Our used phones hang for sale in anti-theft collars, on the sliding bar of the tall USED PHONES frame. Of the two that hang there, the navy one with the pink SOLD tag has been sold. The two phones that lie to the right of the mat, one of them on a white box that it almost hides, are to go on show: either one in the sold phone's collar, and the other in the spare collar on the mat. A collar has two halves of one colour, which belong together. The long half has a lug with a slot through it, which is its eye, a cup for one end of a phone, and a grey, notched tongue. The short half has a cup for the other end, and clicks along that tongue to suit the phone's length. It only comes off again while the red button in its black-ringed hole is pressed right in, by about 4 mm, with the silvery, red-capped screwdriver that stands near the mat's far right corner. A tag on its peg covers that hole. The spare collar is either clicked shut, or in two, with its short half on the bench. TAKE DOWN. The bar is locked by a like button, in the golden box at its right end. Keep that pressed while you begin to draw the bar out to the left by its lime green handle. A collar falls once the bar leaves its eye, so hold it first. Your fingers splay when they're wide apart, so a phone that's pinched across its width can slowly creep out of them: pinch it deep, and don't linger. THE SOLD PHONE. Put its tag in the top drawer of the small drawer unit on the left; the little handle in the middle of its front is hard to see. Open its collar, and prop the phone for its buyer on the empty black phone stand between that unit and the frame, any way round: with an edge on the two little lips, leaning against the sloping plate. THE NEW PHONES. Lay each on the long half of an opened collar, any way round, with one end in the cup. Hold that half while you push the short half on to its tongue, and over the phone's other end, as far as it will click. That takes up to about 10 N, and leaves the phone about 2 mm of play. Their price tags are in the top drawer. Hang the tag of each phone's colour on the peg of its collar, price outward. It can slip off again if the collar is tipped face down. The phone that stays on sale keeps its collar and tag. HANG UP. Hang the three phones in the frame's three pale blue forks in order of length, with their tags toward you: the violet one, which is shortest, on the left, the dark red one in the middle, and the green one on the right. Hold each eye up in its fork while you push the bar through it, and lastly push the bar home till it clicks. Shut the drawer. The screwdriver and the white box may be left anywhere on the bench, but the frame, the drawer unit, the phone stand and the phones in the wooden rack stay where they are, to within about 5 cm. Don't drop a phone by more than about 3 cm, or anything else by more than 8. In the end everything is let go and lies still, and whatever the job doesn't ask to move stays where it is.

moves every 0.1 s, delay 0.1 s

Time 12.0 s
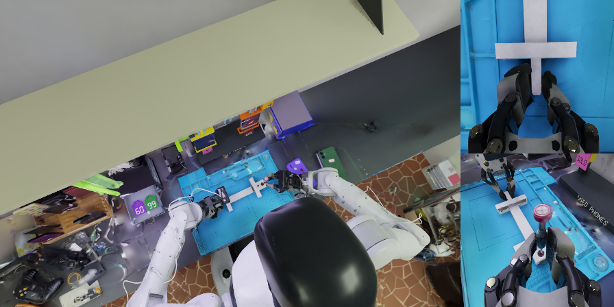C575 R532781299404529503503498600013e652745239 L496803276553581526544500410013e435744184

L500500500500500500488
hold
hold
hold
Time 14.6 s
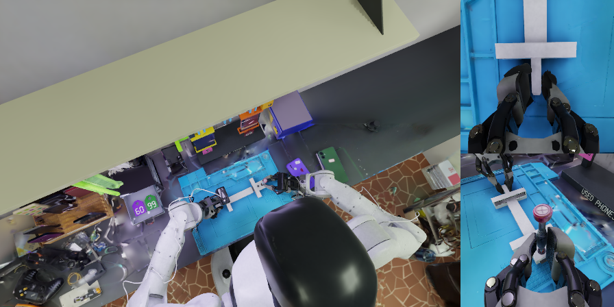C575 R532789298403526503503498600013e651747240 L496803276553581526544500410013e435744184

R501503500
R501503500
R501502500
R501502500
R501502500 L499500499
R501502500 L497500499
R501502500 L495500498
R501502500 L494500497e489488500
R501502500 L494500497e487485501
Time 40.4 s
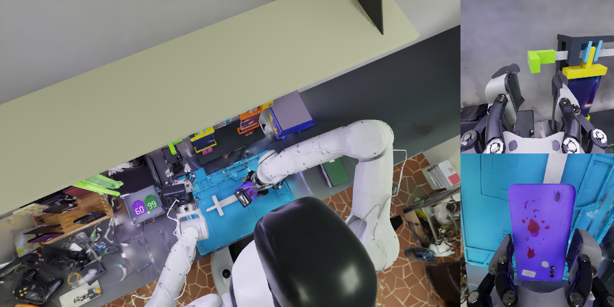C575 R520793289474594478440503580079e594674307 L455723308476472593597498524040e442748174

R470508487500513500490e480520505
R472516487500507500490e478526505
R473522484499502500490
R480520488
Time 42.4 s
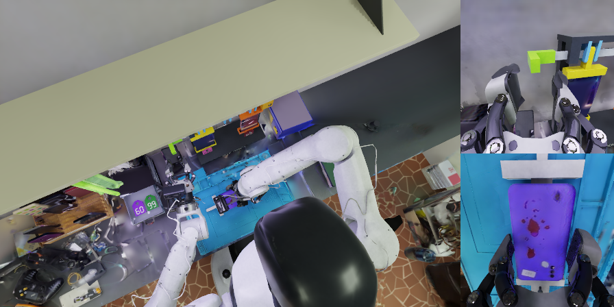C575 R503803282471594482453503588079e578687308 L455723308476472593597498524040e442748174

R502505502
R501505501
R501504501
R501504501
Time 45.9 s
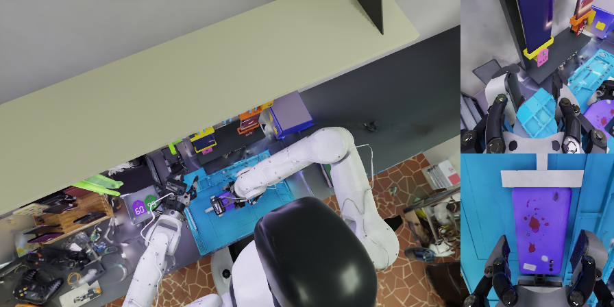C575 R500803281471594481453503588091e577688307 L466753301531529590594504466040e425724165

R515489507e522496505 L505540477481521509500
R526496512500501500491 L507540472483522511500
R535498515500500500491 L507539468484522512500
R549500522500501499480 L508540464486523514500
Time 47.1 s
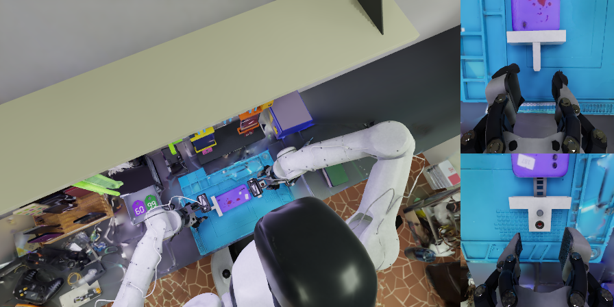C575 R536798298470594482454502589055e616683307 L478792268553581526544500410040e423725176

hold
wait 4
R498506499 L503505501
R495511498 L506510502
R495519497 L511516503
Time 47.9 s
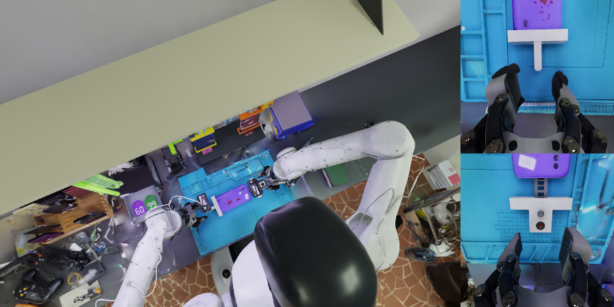C575 R535800297470594482454502589055e614685308 L479794269552581526544500410040e424727177

R494522496499501499500 L514521504
R497518497 L514519504e503508510
R498512498e498512502 L512516504e501504510
R499506500500500500466e501509501 L506510503
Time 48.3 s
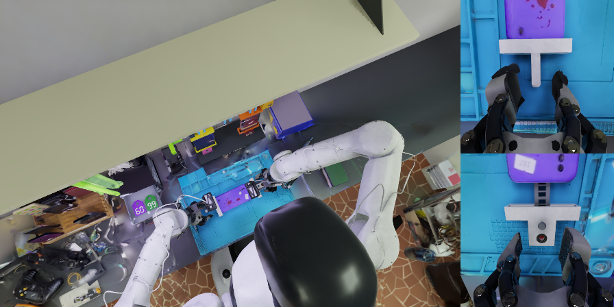C575 R534806297471594482454503589055e611688309 L483801270553581526544500410040e425731179

R500503500500500500466 L504505502
R499501501501500500479 L502502501500500500460
R499501500500500500485 L501501501500500500460
R500501500500500500485 L501500501500500500474
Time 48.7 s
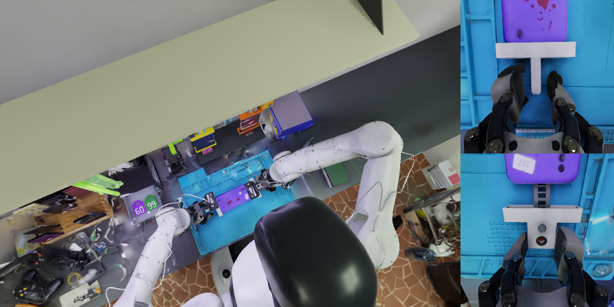C575 R534807297471594482454503589038e611690309 L485803271553581526544500410020e425731181

R500501500500500500485 L500500501500500500489
L500500500500500500488
L500500500500500500488
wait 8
R500499500
R499498501500498500490
R496498499
R493499498
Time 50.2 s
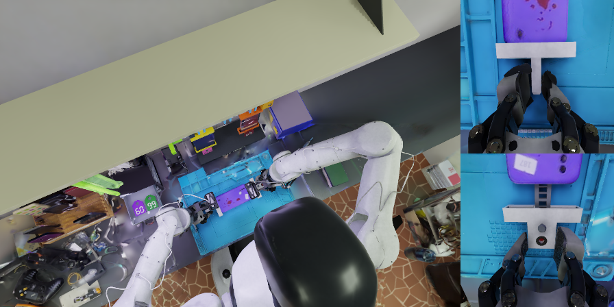C575 R534807296471594481453503588038e611690309 L485803271552581526544500410013e425732181

R490499497
R489499496
R493499498
R492499497
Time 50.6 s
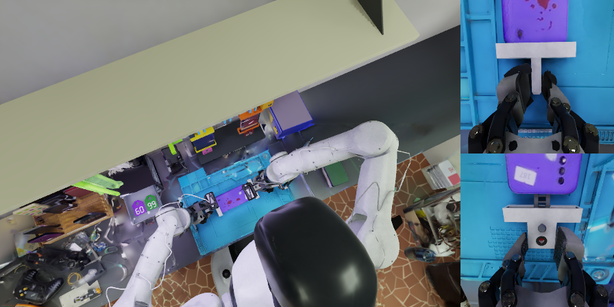C575 R531807296472594481453503588038e608690310 L484803271552581526544500410013e425732181

R490499495
R489498494
R489498495
R488499495
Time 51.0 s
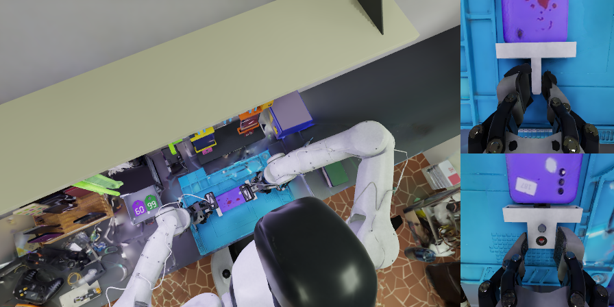C575 R528807294472594482453503588038e606691310 L484803271552581526544500410013e425732181

R487499494e495507501
R488498495e495507501
R488498494
R488498495
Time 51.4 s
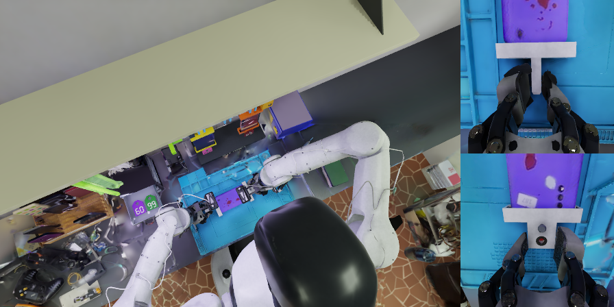C575 R525807293472594482453503588038e603693311 L484803271552581526544500410013e425732181

R487499494
R490499496
R491498495
R494498497
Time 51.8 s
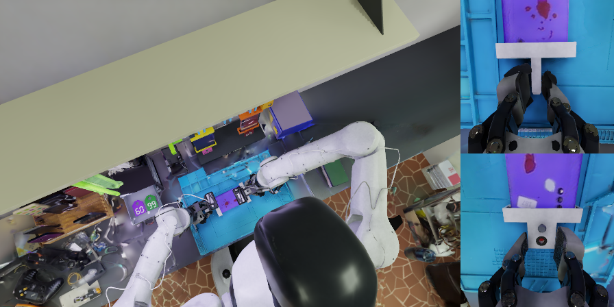C575 R522807291472594482453503588038e601693311 L484803271552581526544500410013e425731181

R494498497
R494498497
R495498497
R495498497
R495498497
R495498497
R495498497
R493498496
R491498495
R491498495
R492498495 L503500500
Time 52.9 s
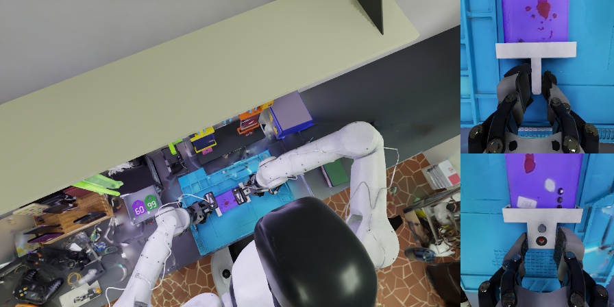C575 R522807292473595482453503588038e600693311 L484803271552582526544500410013e425731181

R493498496 L503500500
R493498496 L503500500
R493498495 L503500500
R493498495 L503500500
R493498495 L503500500
R493498496 L503500500
R498498498500500501490 L503500500500500499522
R503499500 L503500500500500499522
R504499500500500500518 L502500499500500499518
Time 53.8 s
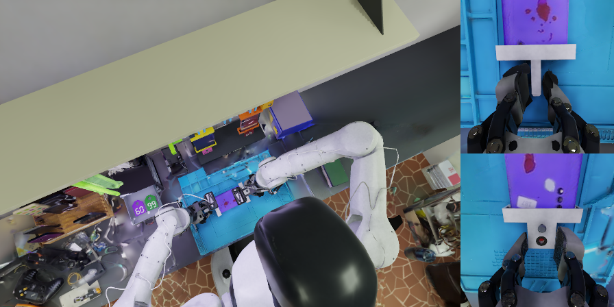C575 R521807291472594482453503588038e600693311 L484803271552581526544500410023e425731181

R503499502500500499518
R501499501500500499513 L497496498e493489501
L494491498e491484500
R500496501 L489484497
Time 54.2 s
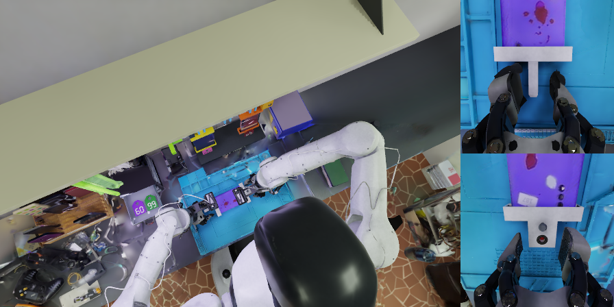C575 R522807291473595482453504588054e600693311 L484802271553581526545499410034e424729181

R500493501 L487478497501499500500
R500481501 L490479504503496498500
R499469501500500502500 L495482511505494497500
R496468506501504507500e528493496 L500484516506491494500
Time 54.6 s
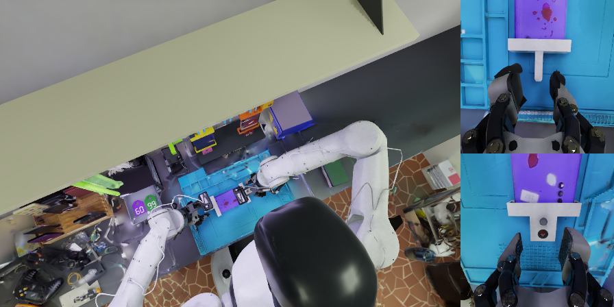C575 R523802291473595482453504588054e603691311 L480794272553579530548501412034e422724178

R496474509502507510500e535500495 L502484520507488493500
R497482509502509512500 L503479528510484490500
R497485509502509513500 L505473535512480487500
R498486512502511515500 L504473535512479488500
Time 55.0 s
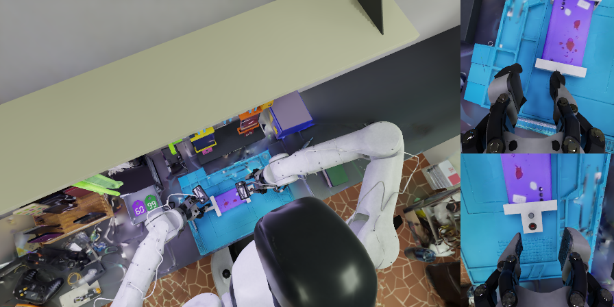C575 R521792295458590488463495593054e615690308 L480785283554567551566504425034e422723176

R498485514502513518500 L504473534513480488500
R498483516502516522500 L503471529514482489500
R498482517503518524500 L500471526513483490500
R499482518503519525500e538527479 L496469522514484492500
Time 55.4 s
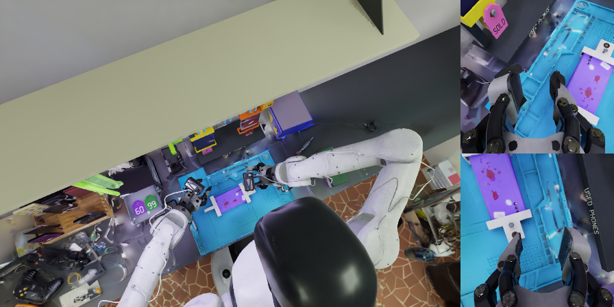C575 R518782305429570507491480598054e631696302 L478771299543543579587504451034e424727173

R499482517502518525500e531529480 L493467519515483493500
R499483518502519525500 L489465515516483494500
R498482518502519526500 L487463512516484495500
R498484516502518525500 L482458510518483497500
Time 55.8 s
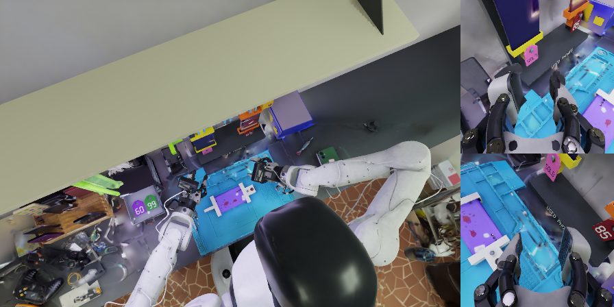C575 R517773314414542530522478595054e640705297 L473757305525523594596504473034e427730171

R499485519503518524500 L479453509520481497500
R499486518503517522500 L477450508521480497507e520526497
R499487518503516521500 L476449509521480497507e525533503
R500486522505517520500e488540494 L478455508519482497508
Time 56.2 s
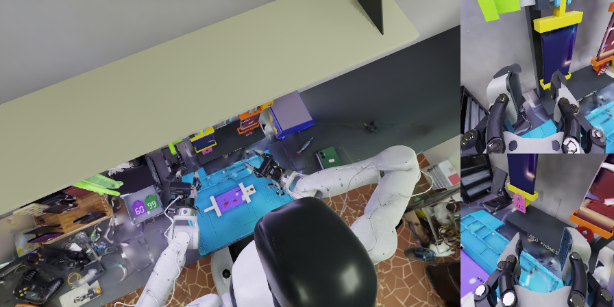C575 R518762325418504557556488582054e637718296 L461734308494490599600504507040e434739171

R502486526506518518500e486542491 L481462506517485497500
R505486533507519515507 L487475505511490498500
R507485537509520513507 L492485504506494499500
R508484538510520510528 L496493502503497500500
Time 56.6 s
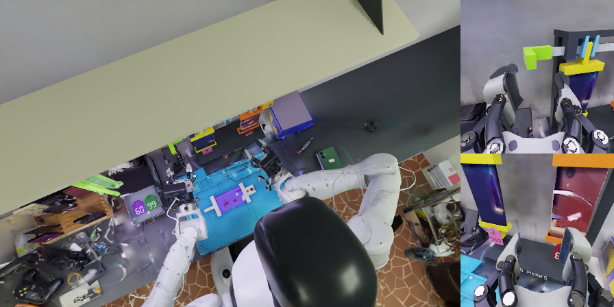C575 R522754338438479576578494562060e631734291 L455723309478474594597498523044e440747174

R509487537509519508524 L499498500
R508492528506515505523e492551458
R512500522502513504511e492535468
R509504512500506502506
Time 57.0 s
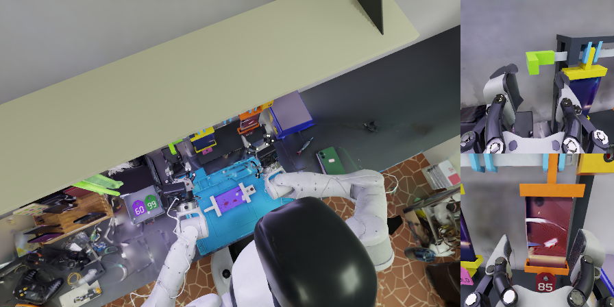C575 R525748349456465583589495545091e626749283 L455722309477473593597498524044e441748175

R503502503
hold
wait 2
R497500507 L497498505
R494501513 L496495510
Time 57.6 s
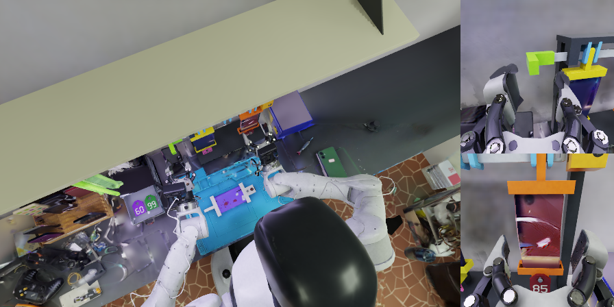C575 R525749350457465583590496544092e625751281 L455722309477473593597498524044e441748176

R492499519 L493494518
R490498522 L491494522
R492498519e488507498 L492496518500500500477
R493498515e490509494 L494497513500500500477
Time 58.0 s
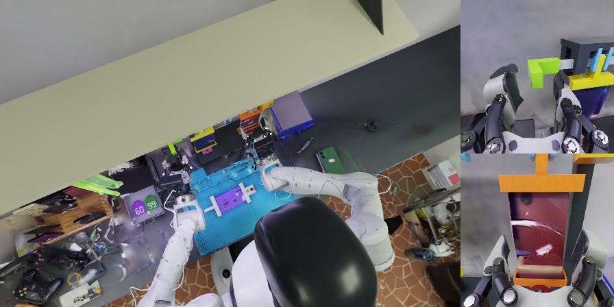C575 R522749357457465583589495544092e621752282 L452721316477473593597499524040e440749181

R498501508499501500468 L497499507500501500485
R500501502499501500468 L499499503
R500500500499500500479
R499500500500500500480
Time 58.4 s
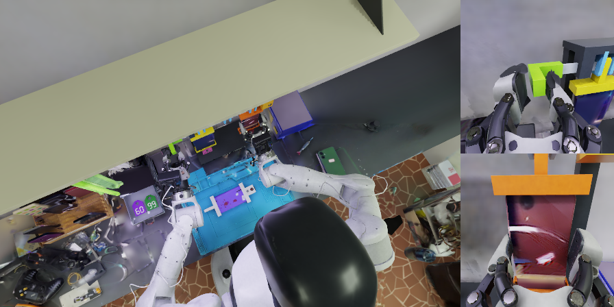C575 R521749360457466584590495544081e619753281 L451720318477473593597499523022e440749183

R500499500500500500480
R500500500500500500480
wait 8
L495500497
L489500495
L477500490
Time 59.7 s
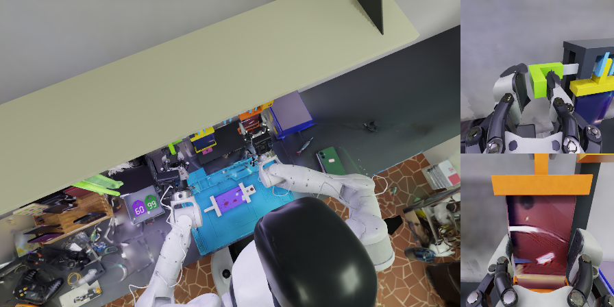C575 R521749360457466584590495544081e619753281 L449720318478473594598499522022e439748181

L469500486
L472500487
L480500491
R500498499 L491500496
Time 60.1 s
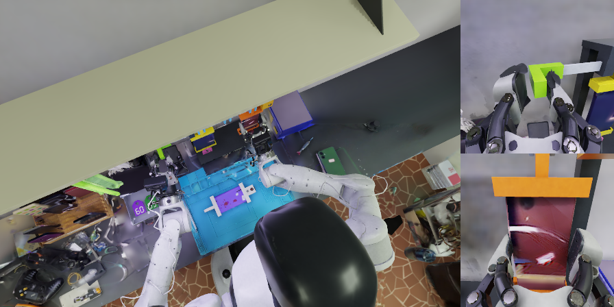C575 R521750360457467584590495544081e619753281 L440720314478473594597499522022e437745176

R500497499 L496500498e503503498
R500497500 Le504504499
R500498500
hold
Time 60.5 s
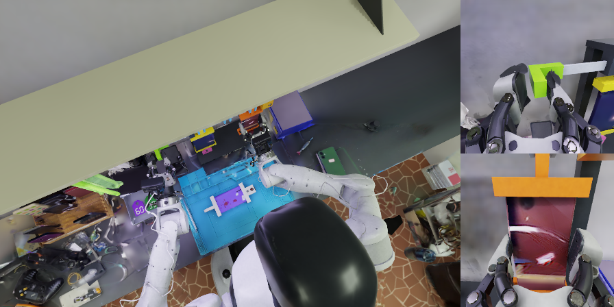C575 R521750360457466584590495544081e620753281 L439720313478473594597499522022e437745175

hold
R503500494
R505501488
R508505476499499500490
R510508468498498499490e518506478
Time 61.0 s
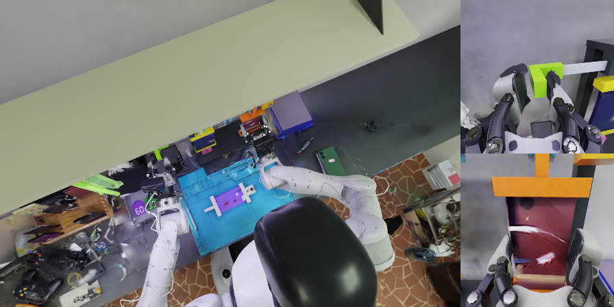C575 R523749357458466584590495544081e622753279 L439720313478472594597499523022e437745175

R504511464495492497490e523502479
R500514467492489496490
R495513464491485494490
R490515459490480492490
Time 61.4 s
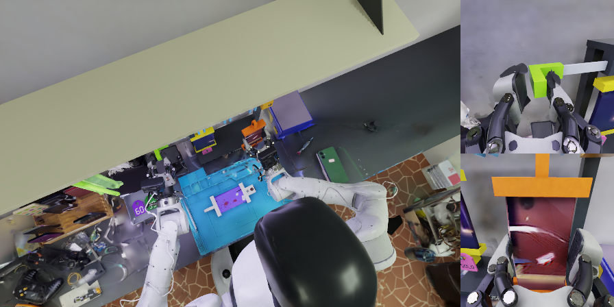C575 R523754343446474580584495555081e631752274 L439720313478472594597499523022e437745175

R490515464490481489490e527480499
R491514472492484488490e521482500
R491510479494485487490
R491511483495485485490
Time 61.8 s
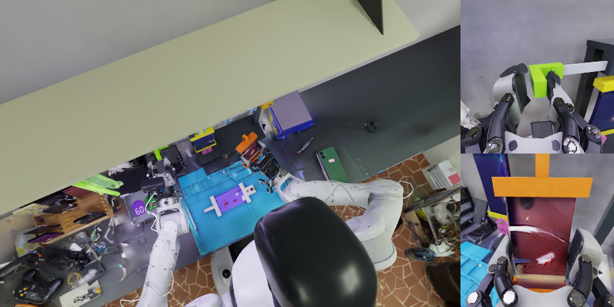C575 R517761330424495565565492576081e640744275 L439720313478472594597499523022e437745175

R491508487496486485490
R490508489496487485490
R489508492497487484490
R489508493498487483490
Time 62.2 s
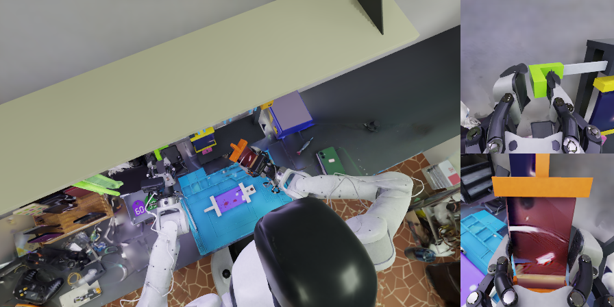C575 R512767323414518547545485588081e643736280 L439720313478472594597499523022e437745175

R488509494498485479490
R486510493497482477490
R484509494497482477490e474503521
R484510495498482476490e465506523
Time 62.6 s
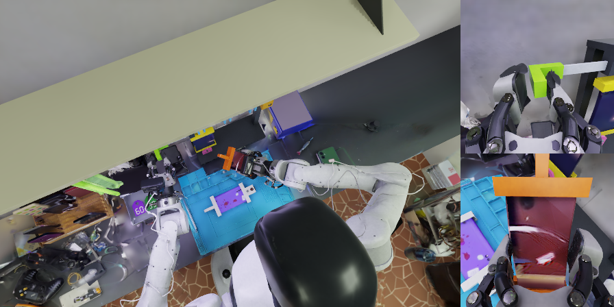C575 R506774318416549523515480597081e638733288 L439720313478472594597499523022e437745175

R483509494497482477490
R483509495497482476490
R483511494497483476490
R483510494497483478490
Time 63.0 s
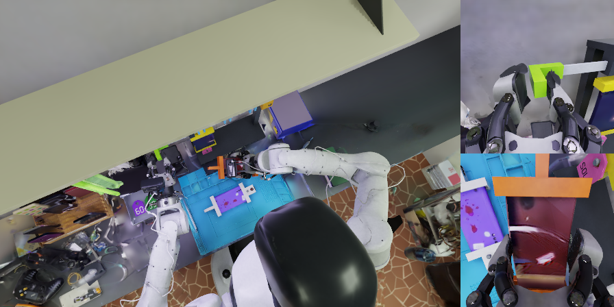C575 R500783313440580497478488597081e618734298 L439720313478472594597499523022e437745175

R486510495497486482490
R489509498498489485490
R492514497498491486490
R493518496499491487490
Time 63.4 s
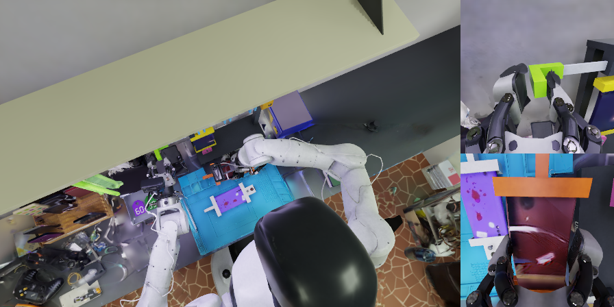C575 R496787310460590485461497592081e602731304 L439720313478472594597499523022e437745175

R495527497499494492490
R497534499499498496490e487500499
R501531499499500497490e494500500
R503523499
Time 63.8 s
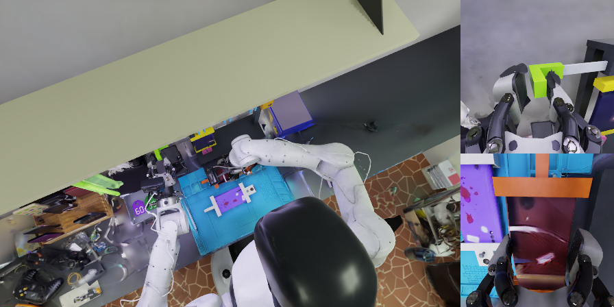C575 R495800309470594482454503589081e593731304 L439720313478472594597499523022e437745175

R500509500
R501505498
R501502498
R501502499
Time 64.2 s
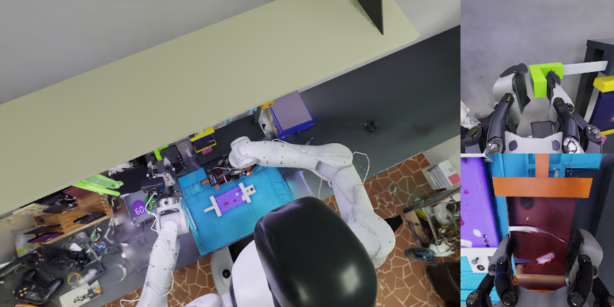C575 R495802309471594482454503589081e592731304 L439720313478472594597499523022e437745175

R501502499
R501501499
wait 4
R499506500500499500490
R499512500
R499513500500499499514
R499512500500498499508
R498507500500499500505
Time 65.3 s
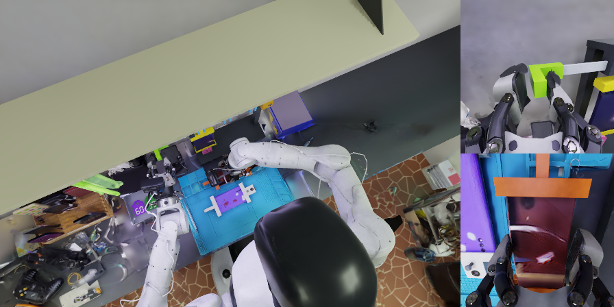C575 R494806309471594481452503588089e591732303 L439720313478472594597499523022e437745175

R501504500
hold
hold
R500493500
R500486500
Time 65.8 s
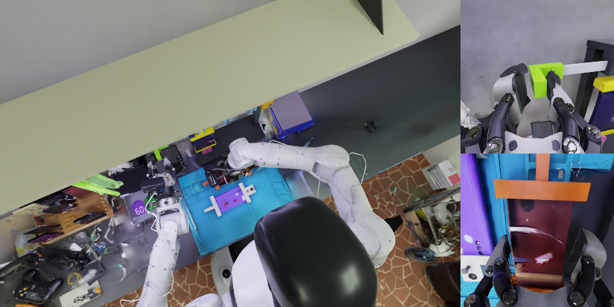C575 R494807308472594481452504588089e591732303 L439720313478472594597499523022e437745175

R499468502501503504500
R499455504502505507500
R497459504503511516500
R495469504504516523500
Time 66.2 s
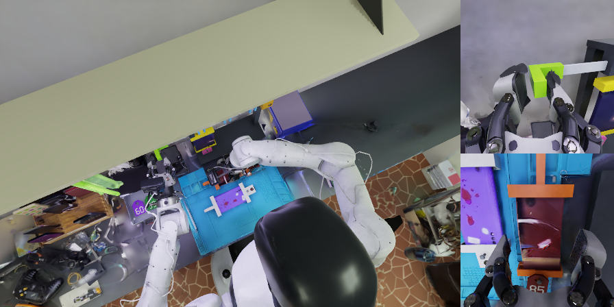C575 R493794309463592484458498591089e596730304 L439720313478472594597499523022e437745175

R500479500503517524500
R500482498503518524500
R500483498503518525500
R500483497503518525500
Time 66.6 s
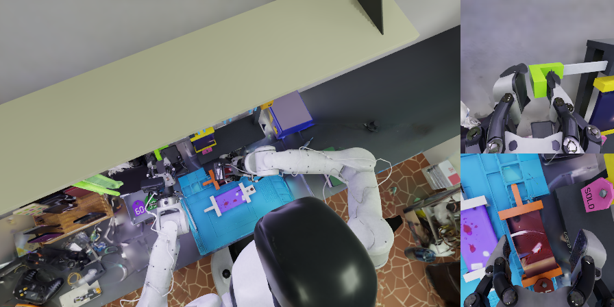C575 R490782312431572504487482598089e613735299 L439720313478472594597499523022e437745175

R500484498503518524500
R499484497503518524500
R500485497503518524500e513527470
R499485496502517525500e506530468
